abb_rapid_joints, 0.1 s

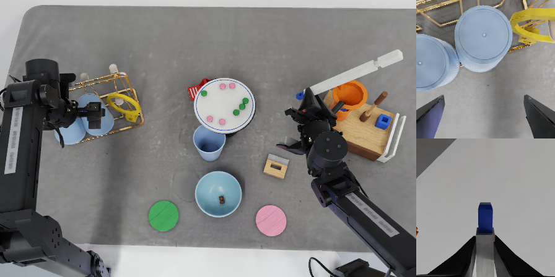R joints 23 76 36 36 21 -138, 408 -206 234, 99 2 -10, 5 76 64, 16. L joints 10 97 91 -69 5 7, 359 342 169, 25 -5 -97, 3 -100 6, 75. Camera -2 2 976, 37 3 -93, 2 -100 -2
T_ROB_R: MoveAbsJ [22.9,75.5,35.7,36.0,21.0,-137.6], vmax, fine, tool0;
T_ROB_R: g_MoveTo 15.7;
T_ROB_L: MoveAbsJ [9.9,96.7,90.9,-69.1,5.4,6.7], vmax, fine, tool0;
T_ROB_L: g_MoveTo 75.0;

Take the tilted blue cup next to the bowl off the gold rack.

T_ROB_R: MoveAbsJ [18.6,69.3,32.1,31.3,20.3,-142.7], vmax, fine, tool0;
T_ROB_R: g_MoveTo 0.0;
T_ROB_L: MoveAbsJ [13.3,94.1,90.2,-64.0,6.4,16.0], vmax, fine, tool0;
T_ROB_L: g_MoveTo 75.1;
